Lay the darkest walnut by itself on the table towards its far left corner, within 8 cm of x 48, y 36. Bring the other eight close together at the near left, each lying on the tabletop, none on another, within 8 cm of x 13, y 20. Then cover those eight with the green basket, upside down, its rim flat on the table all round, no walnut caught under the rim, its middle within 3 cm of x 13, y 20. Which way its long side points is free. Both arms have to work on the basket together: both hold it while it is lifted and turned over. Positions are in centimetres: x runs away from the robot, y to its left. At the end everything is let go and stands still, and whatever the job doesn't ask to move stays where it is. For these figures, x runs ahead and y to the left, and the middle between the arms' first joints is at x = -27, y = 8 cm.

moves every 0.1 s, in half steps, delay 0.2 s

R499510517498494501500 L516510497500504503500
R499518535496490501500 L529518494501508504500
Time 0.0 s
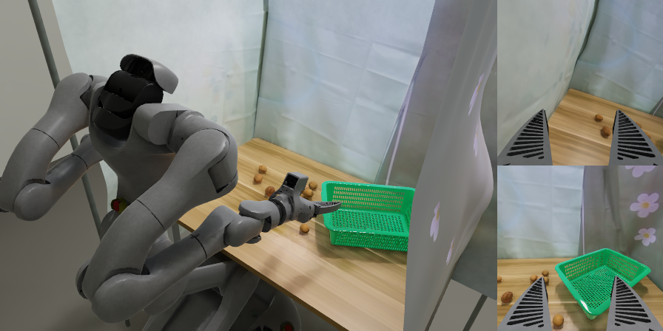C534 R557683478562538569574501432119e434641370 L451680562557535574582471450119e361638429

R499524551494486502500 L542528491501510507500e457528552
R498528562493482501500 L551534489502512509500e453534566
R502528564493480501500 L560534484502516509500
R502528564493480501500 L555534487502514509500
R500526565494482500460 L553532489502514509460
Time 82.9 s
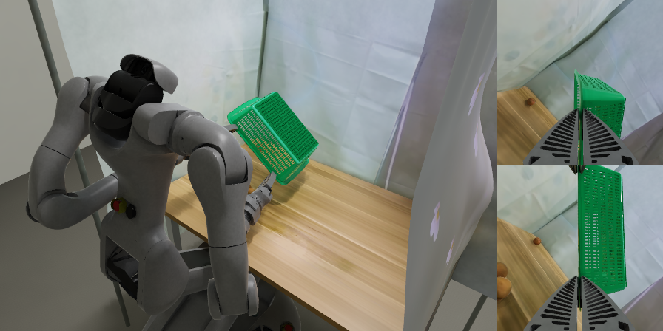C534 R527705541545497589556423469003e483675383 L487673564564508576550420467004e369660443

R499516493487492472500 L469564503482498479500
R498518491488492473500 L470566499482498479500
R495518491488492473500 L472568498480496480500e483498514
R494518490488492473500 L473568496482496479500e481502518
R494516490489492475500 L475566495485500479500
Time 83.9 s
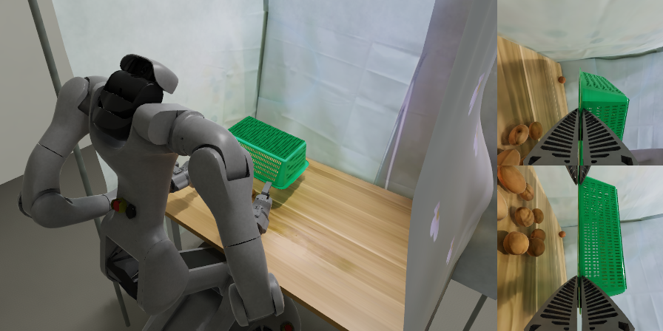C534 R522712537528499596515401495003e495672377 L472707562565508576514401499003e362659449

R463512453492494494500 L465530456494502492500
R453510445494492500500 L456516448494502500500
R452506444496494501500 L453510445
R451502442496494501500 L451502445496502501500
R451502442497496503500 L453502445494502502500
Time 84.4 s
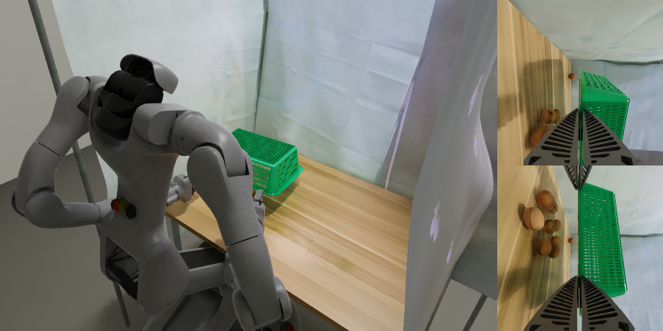C534 R514713527522504597506400503003e497666369 L464715553566508575505400506003e358655447

R472502464 L470500465
R476502468497500503500 L474500470
R474498467496498501500 L473496468497500500500
R473502465 L473500468
R481502477 L482500479
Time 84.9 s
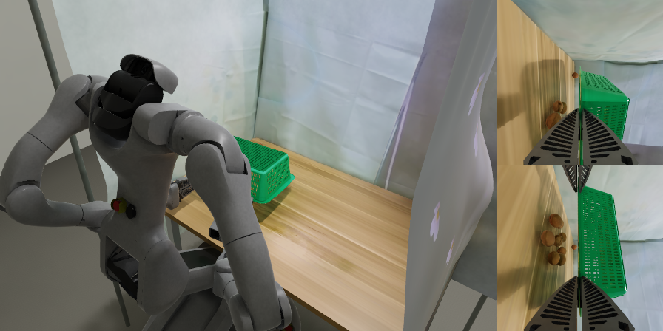C534 R504713517519506598508400505003e496660361 L455715543566511574506401509003e353647442

R484502482 L486498483498502501500
R486500483 L486498483
R489498483498500501500 L489498483
R491498487 L491498487
R492500488 L492500488497500500500
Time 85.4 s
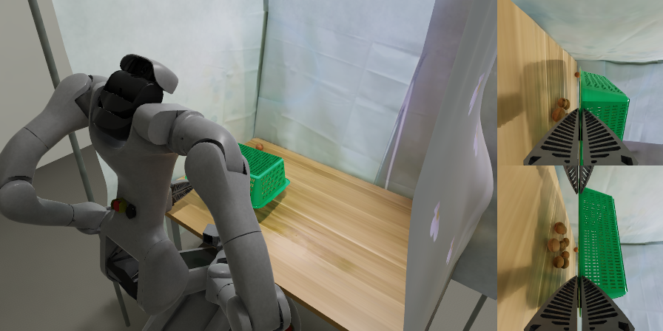C534 R500714511518508598508401506003e495657358 L450715538567513573507401510003e350641440

R494502490 L492500488
R494500490 L494498490
R494498490 L494498490
R494500490498500501500 L494498490
R498500494 L495498494
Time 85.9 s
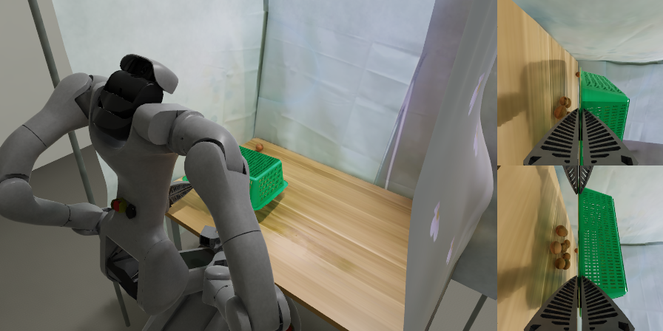C534 R498714509518508598509401507003e495655356 L448715535567513573507401511003e350639439

L497500497
hold
hold
R502524499493500504500 L502522499491500505500
R502544499487500509500 L502544499485500510500
R500548500479500512500 L500546500481500511500
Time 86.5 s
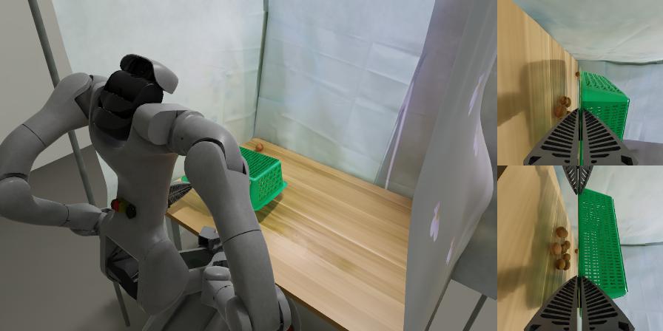C534 R497714508518510598510401508003e496654355 L448716534567515573508401513003e349638439

R500540503478500514500 L500540503478500514500
R503524503487500509500 L501520502487500509500
R503526500487500509500 L500518497488500508500
R502532499484500509500 L500526497485500510500
R502528499485500507500 L502522499487500509500
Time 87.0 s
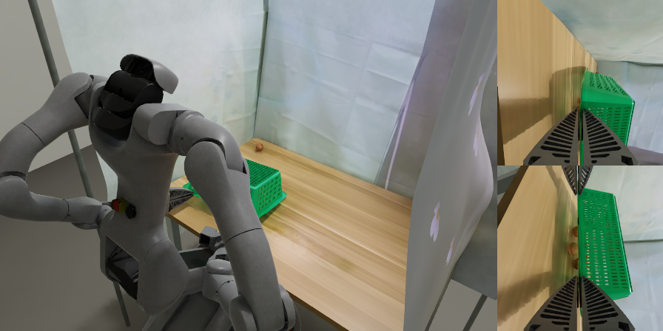C534 R497724508516526595519404523004e497654355 L447725535564532570517405527004e349637438

R503520497491500505500 L503514497493500504500
R503518497491500505505 L503512497493500504500
R503520497490500506500 L502514499491500505500
R502518499491502505500 L502510499493500504505
R502518499491502505500 L502510499493500504500
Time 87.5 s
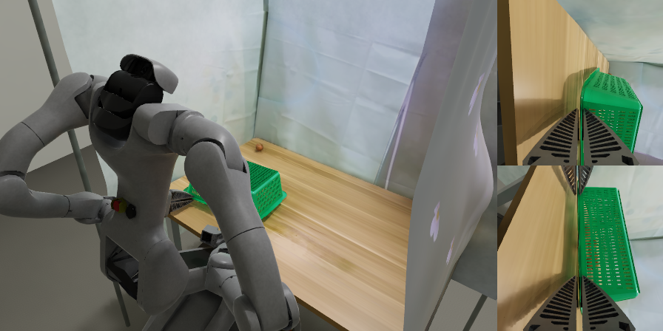C534 R497728508514535593524408531006e499653355 L447730535562542566523410536006e348636438

R503516497493500504500 L502508499495502504500
R503516497491500505500 L503508497494502505500
R503518497490500506500 L502510499490500506500
R503512500491500505500 L502506499493500504500
R502508499
